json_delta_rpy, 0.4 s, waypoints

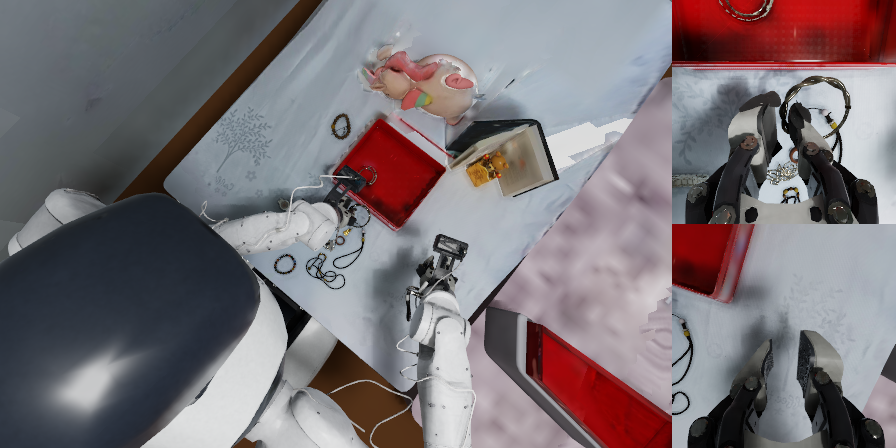R 408 -291 152, 58 21 -79, 34 -94 0, 22. L 382 -32 74, 48 -12 -87, 3 -99 15, 7. Camera 226 -116 1102, 10 8 -99, 64 -77 0

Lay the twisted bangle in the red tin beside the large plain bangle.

{"right": {"position": {"x": 0.0, "y": -0.3, "z": 0.1}}, "left": {"position": {"x": -5.4, "y": -2.9, "z": 32.1}, "rotation": {"roll": -0.6, "pitch": -5.7, "yaw": 0.0}, "grip": 0.00}}
